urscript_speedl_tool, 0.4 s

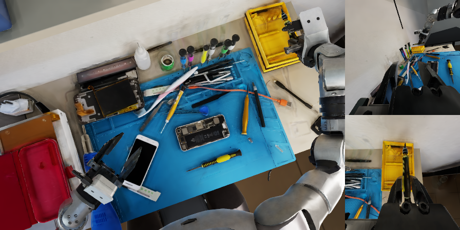R 283 788 312, -14 80 58, 95 -5 30, 17. L -86 707 65, 63 -4 77, 73 35 -58, 41. Camera 867, 0 99 17, 100 0 0

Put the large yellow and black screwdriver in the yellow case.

speedl(in_tool([0.004, 0.006, 0.012, -0.02, 0.00, 0.02]), a=5) # right
rq_move(250) # right
speedl(in_tool([0.007, 0.008, -0.002, 0.05, 0.08, 0.01]), a=5) # left
rq_move(131) # left
